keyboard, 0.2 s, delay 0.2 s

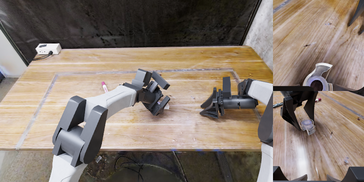R 288 616 447, -85 42 31, 35 3 93, 41. L 77 621 472, 65 67 35, 49 -2 -87, 74. Camera 635, -2 73 68, 100 3 0

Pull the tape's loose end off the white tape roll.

R> d15 r10 s4 i1 z33 L> a11 r13 s5
